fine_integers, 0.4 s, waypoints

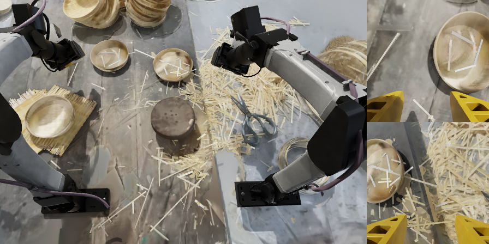R 414 -175 153, 48 17 -86, -19 -94 -29, 43. L 476 349 110, 50 -10 -86, 37 -87 32, 42. Camera -17 -3 698, 37 -5 -93, -4 -100 3
41441,-17470,15258,-27918,3781,-6818,4321,47598,34926,11022,27563,6612,6984,4202

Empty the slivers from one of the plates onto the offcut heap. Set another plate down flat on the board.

45483,-12633,12177,-27146,5057,-6997,4206,52252,34110,8869,26396,7712,7141,4152
